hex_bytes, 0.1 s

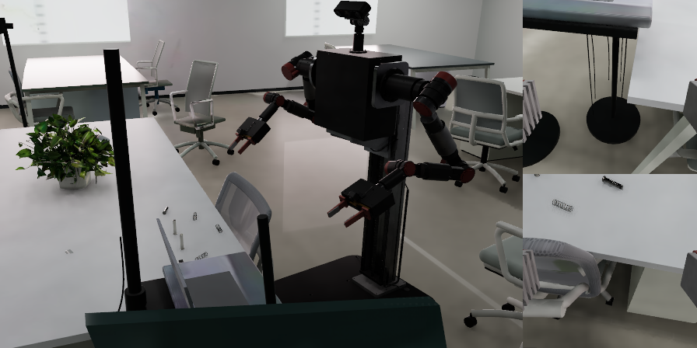R -108 652 2106, -64 63 -44, -54 4 84, 70. L 236 647 1391, -80 36 -49, -52 -1 85, 70. Base. Camera 868, 0 34 94, 100 0 0

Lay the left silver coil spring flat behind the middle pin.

80080080080080080000080080080080080080000082D7D7813
